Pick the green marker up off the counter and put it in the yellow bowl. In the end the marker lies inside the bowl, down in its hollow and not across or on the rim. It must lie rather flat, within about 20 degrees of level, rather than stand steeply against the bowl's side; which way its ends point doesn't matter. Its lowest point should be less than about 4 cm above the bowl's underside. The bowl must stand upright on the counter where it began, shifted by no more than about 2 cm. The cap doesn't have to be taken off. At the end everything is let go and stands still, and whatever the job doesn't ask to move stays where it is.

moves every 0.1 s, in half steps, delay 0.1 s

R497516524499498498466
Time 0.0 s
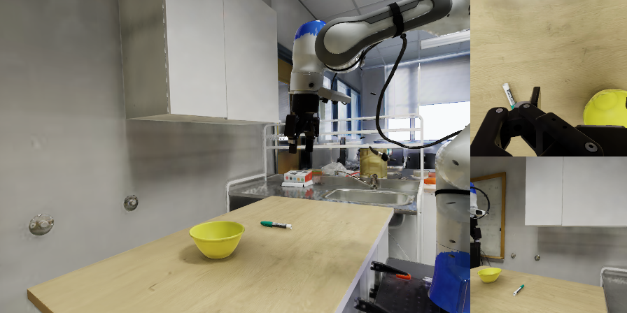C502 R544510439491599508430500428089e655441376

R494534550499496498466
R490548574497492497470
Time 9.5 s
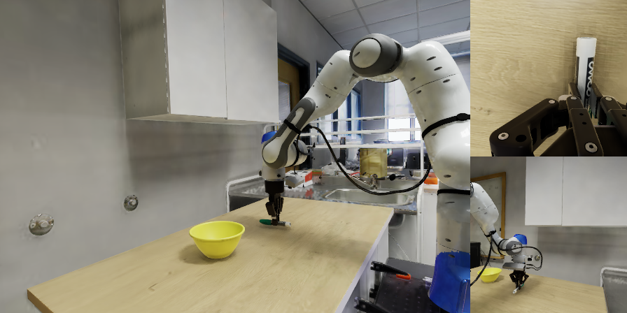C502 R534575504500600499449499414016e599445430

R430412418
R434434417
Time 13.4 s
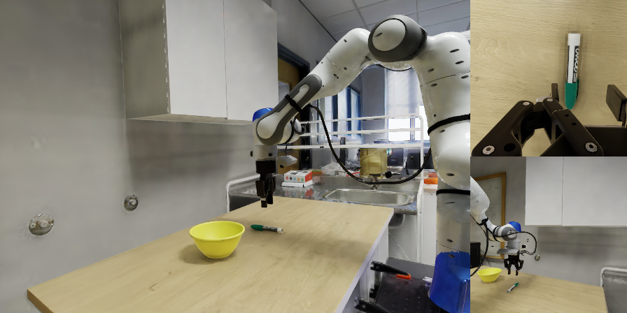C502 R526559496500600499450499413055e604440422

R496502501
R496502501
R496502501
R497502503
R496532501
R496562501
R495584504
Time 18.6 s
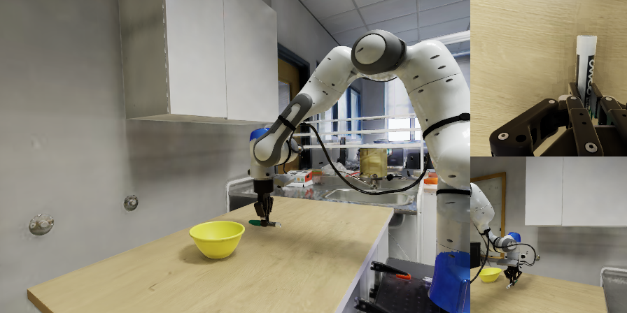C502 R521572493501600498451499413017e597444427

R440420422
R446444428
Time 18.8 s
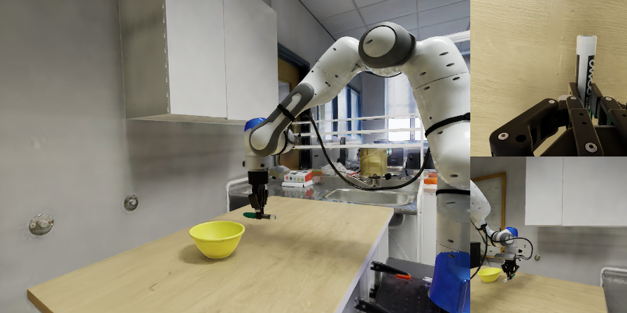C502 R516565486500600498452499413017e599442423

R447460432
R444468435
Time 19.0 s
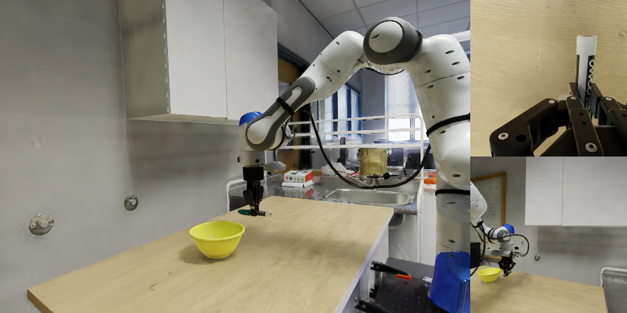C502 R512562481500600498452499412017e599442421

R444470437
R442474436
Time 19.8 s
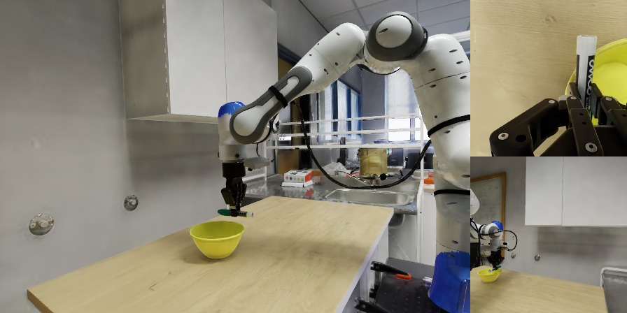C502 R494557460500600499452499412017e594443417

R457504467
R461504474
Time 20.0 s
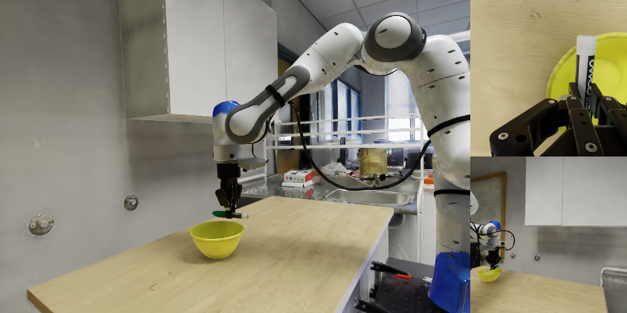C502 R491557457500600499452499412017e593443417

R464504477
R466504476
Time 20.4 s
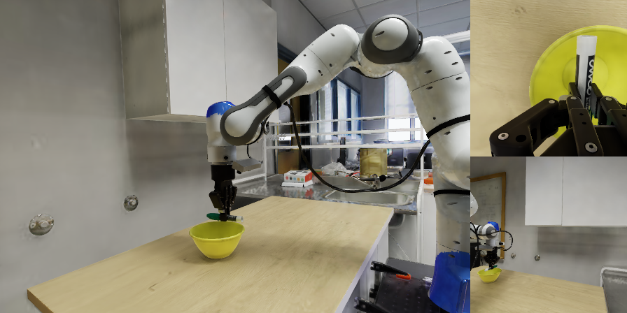C502 R487558454500600499451499413017e590445417

R477502484
R479502485
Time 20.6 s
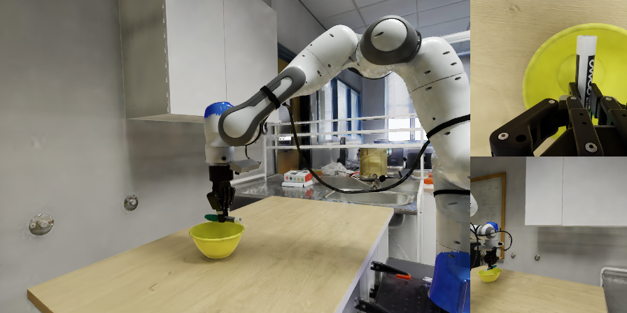C502 R486558452500600499451499413017e589445417

R479502485
R482500487
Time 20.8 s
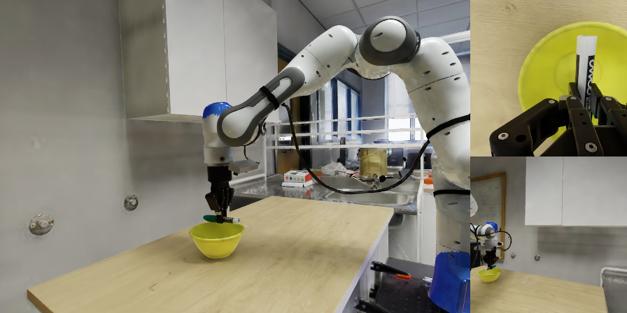C502 R485558451500600499451499413017e589445417

R485500490
R488500493
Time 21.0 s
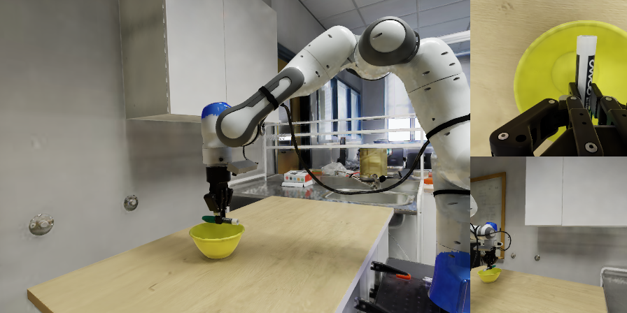C502 R484559451500600499451499413017e588446417

R491498496
R491498498
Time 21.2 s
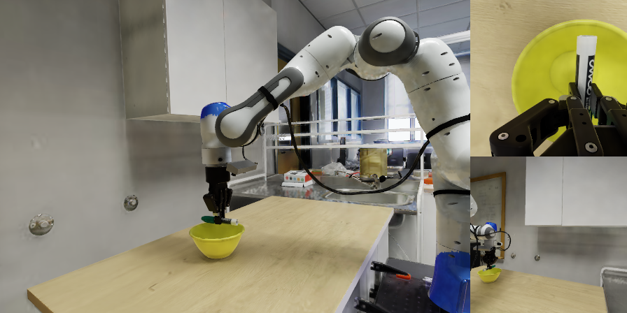C502 R484559450500600499451499413017e588446417

R493498498
R496500499
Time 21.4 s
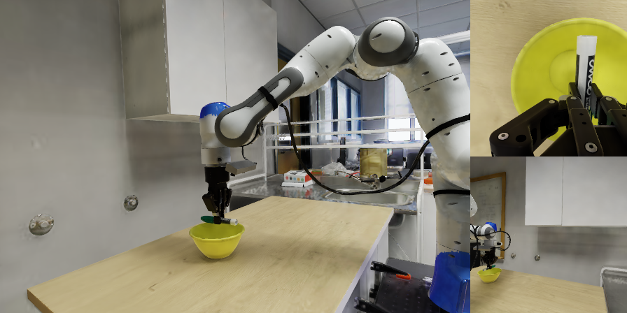C502 R483558450500600499451500413017e588446417

hold
hold
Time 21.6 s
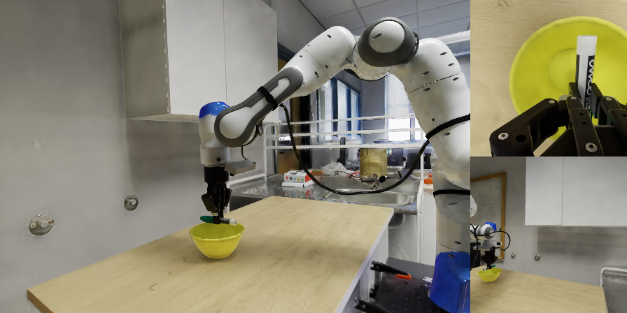C502 R483558450500600500450500413017e588446417

hold
hold
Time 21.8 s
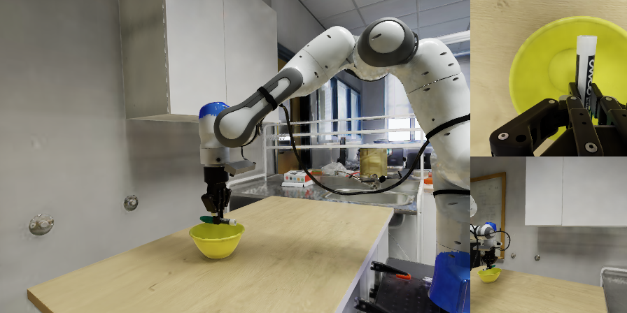C502 R483559450501600500450500413017e587446417

hold
R500522500
R500540500
R498552501
R496544501
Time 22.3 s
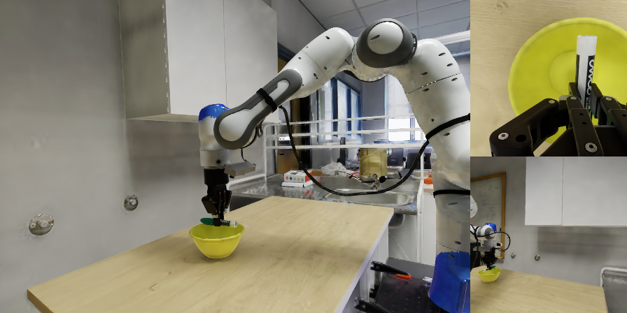C502 R483562450502600499450500413017e586447417

R492540502502500506490
R492532502502500508490
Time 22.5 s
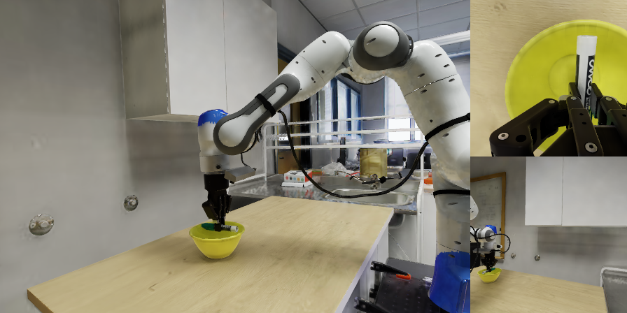C502 R483565450503600499450500413017e585448418

R493528504502500508490
R497526503502500508490
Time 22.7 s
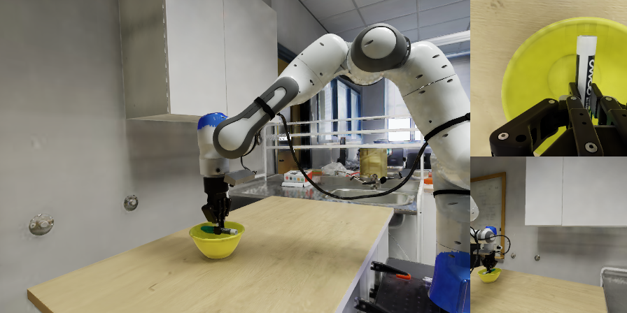C502 R483567450502600499451500413017e584449418

R497526503504500505490
R499526502504500505490
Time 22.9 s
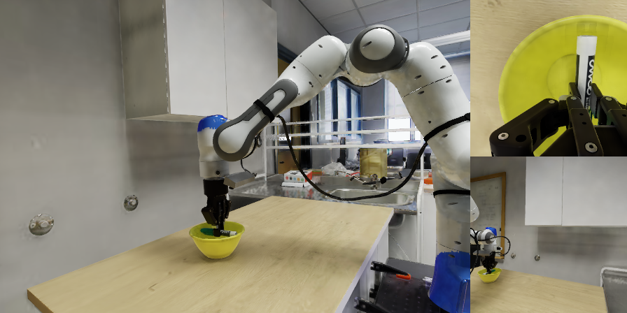C502 R483569450502600499451500413017e583449419

R499526502502500506490
R496524501502500506490
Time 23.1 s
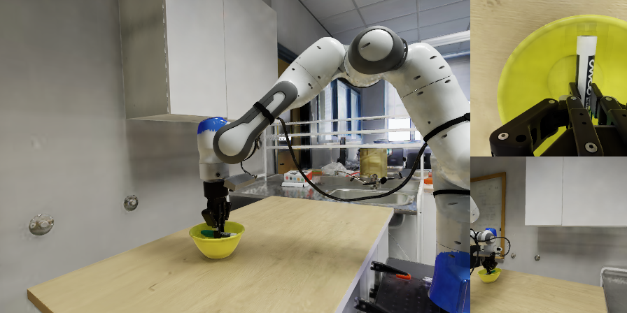C502 R483570450503600499451500413017e583450419

R499518502502500508490
R499510502502500508490
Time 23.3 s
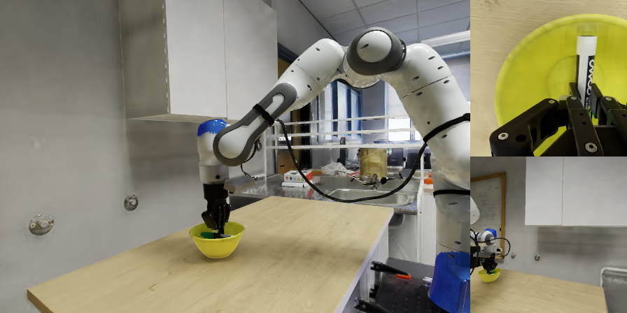C502 R483572450503600499451500413017e582450419

R499506502502500508490
R499504502502500506490
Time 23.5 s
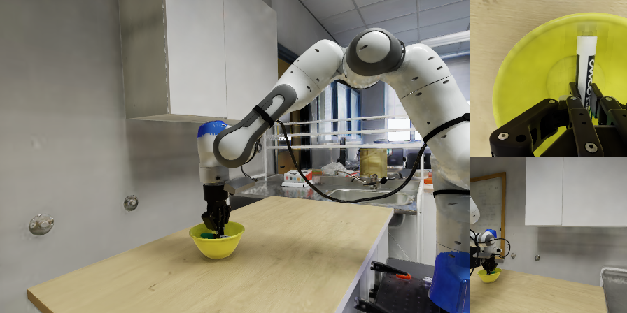C502 R482572450502600499451500413017e582450419

R501504502502500506490
hold
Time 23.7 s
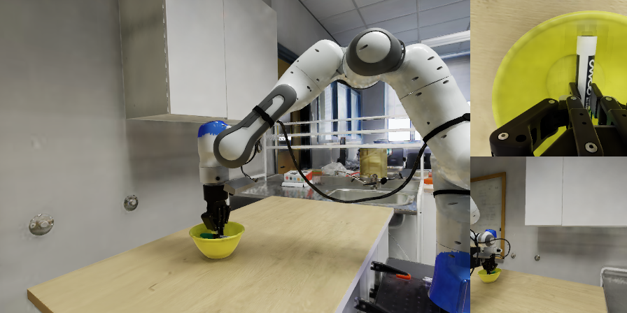C502 R482572450501600499451500413017e582450419

hold
R504496499
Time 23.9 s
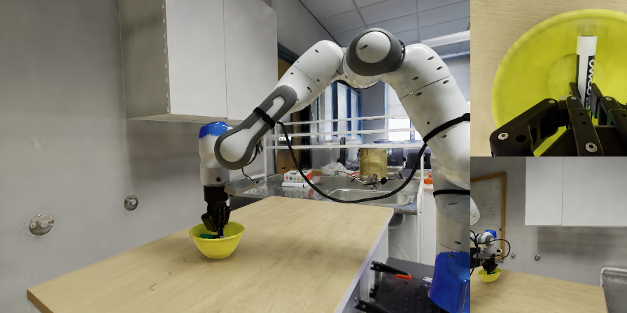C502 R482573450500600500450500413017e582450419

R504494499
R503492497
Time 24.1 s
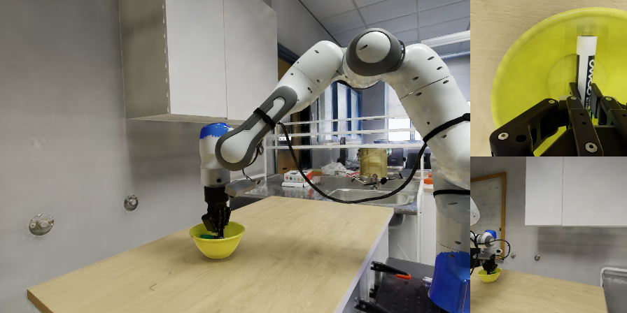C502 R482573451500600500450500413017e582450419

R503492497
R503494497
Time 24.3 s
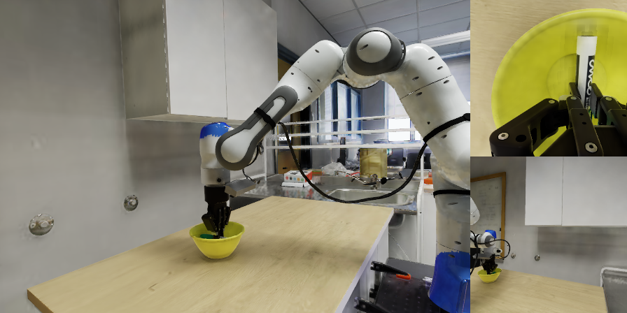C502 R482573450500600500451500413017e582450419

R502496499
hold
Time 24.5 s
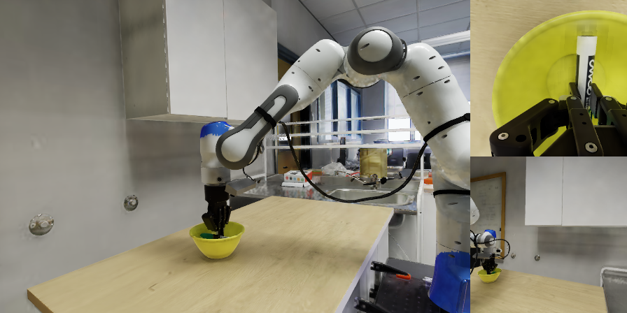C502 R482572450499600500451500413017e583450419

hold
hold
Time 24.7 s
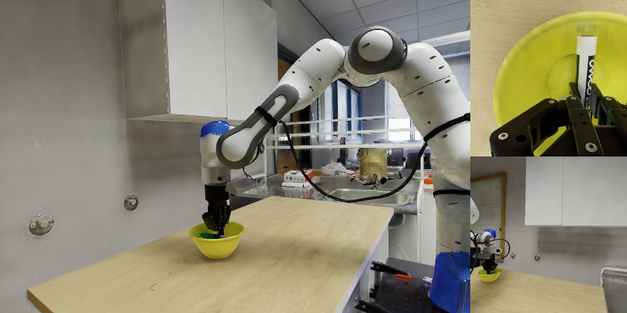C502 R482572450499600500451500413017e583450419

R499502498500500500526
R499502498500500500526
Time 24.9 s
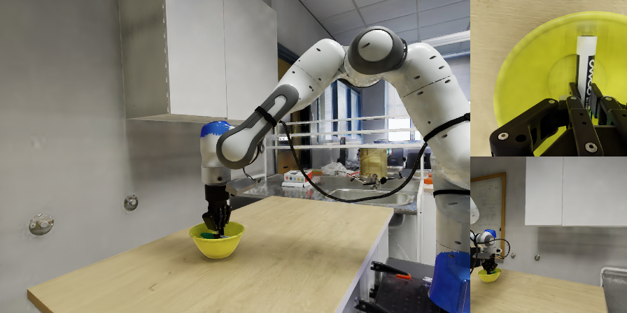C502 R483572450499600500450500413017e583450419

R499502498500500500525
R500502500500500500516
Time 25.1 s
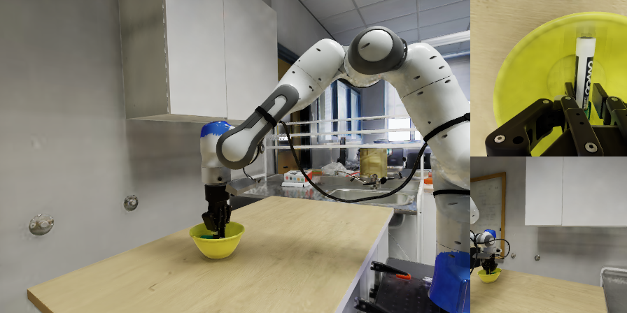C502 R483572450500600500451500413034e583450419

R500500500500500500507
hold
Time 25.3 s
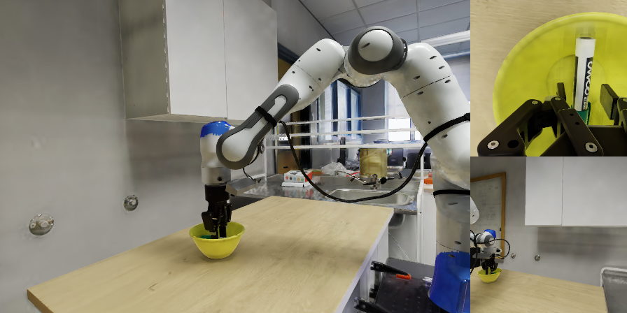C502 R483572450500600500451500413042e583450419

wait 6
R500452500
R500402500
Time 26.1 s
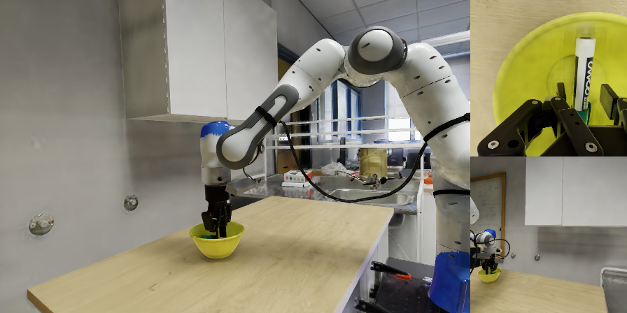C502 R482572450499600500451500413042e583449419

R502358499
R503330497
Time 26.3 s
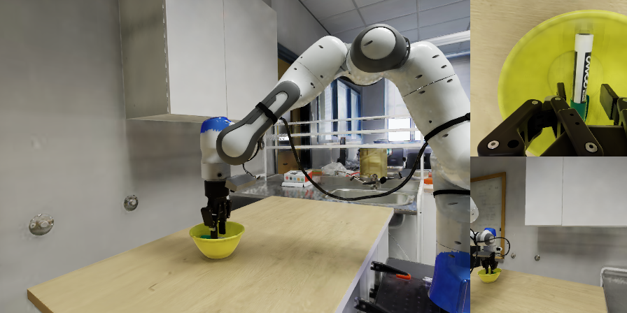C502 R482564451498600501450500413042e586447417

R505372494
R506426492
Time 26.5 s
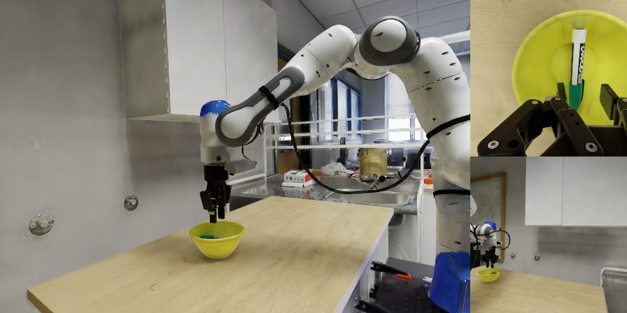C502 R482551451498600502450501414042e590444415

R504476493496498495500
R502504493494498495500
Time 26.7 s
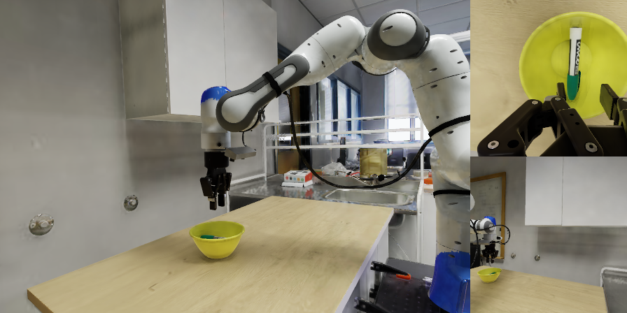C502 R483547451497600502450501414042e592443414

R500510494494498495500
R498510494494498495500
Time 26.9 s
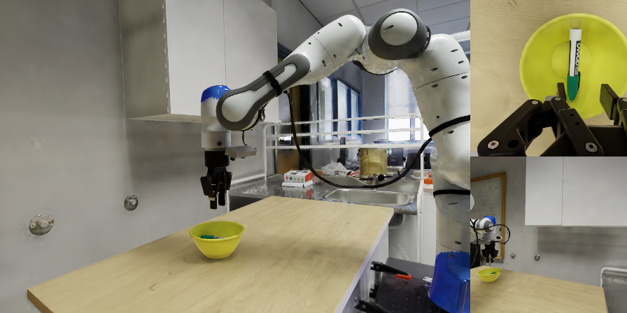C502 R483547451498600502450500414042e592443414

R497508497
R494504500
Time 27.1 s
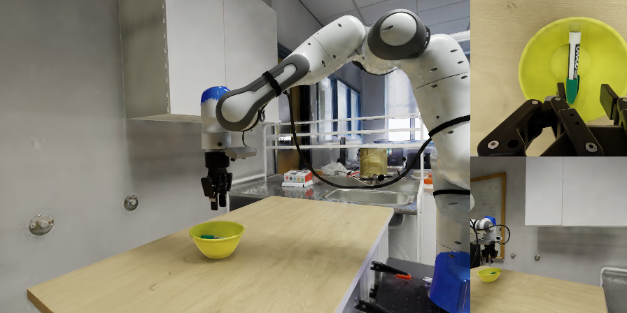C502 R483548450499600501450500413042e592443414

R492498502
R493496504
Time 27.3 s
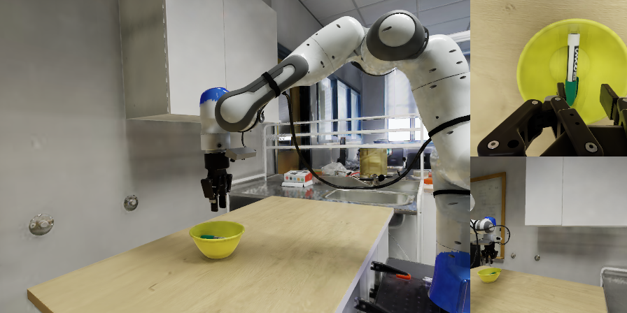C502 R483548450500600500451500413042e591443415

R497496503
hold
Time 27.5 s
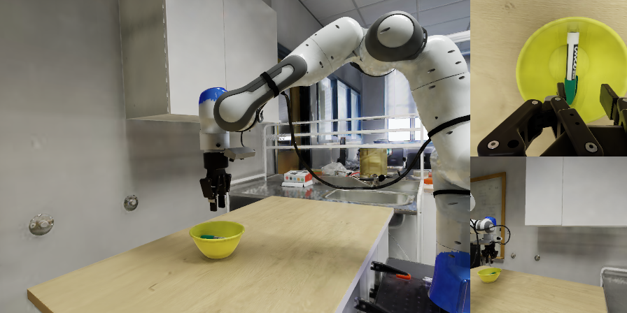C502 R482548450500600500451500413042e591444415

hold
hold
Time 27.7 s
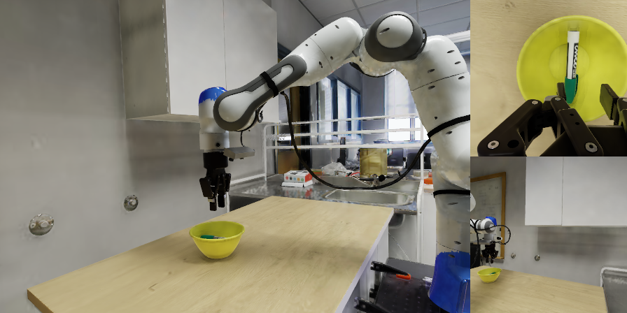C502 R482548450500600500450500413042e591444415

hold
hold
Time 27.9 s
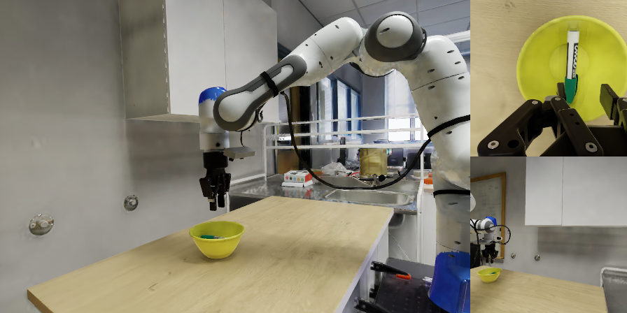C502 R482548450500600500451499413042e591444415

hold
hold
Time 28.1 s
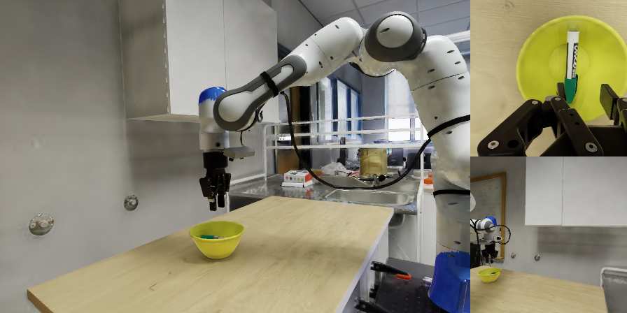C502 R482548450500600500451499413042e591444415

hold
hold
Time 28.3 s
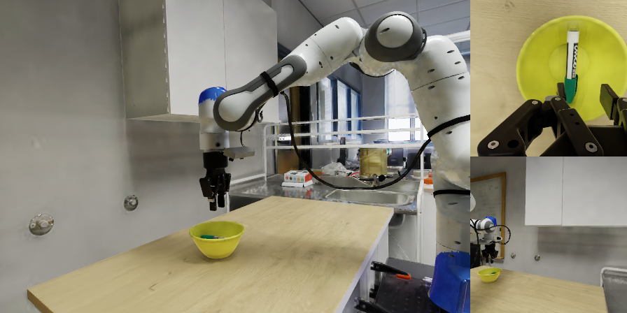C502 R482548450500600500451499413042e591444415

hold
hold
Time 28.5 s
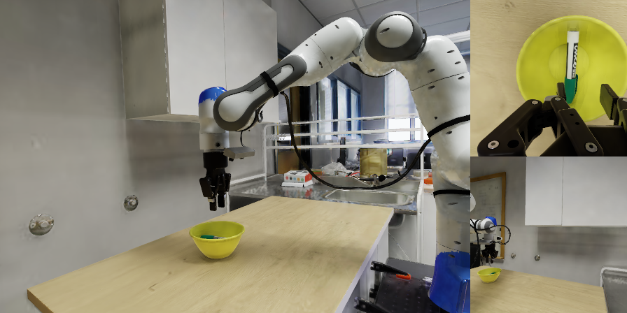C502 R482548450500600500451499413042e591444415

hold
hold
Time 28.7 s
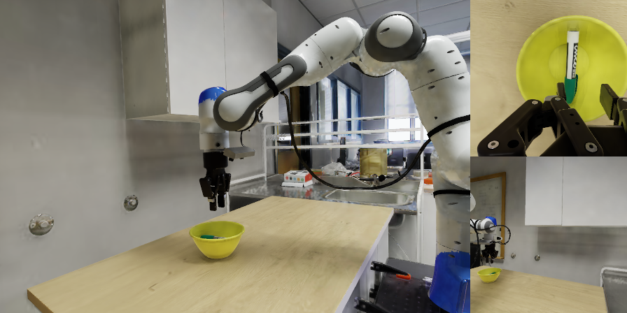C502 R482548450500600500451499413042e591444415

hold
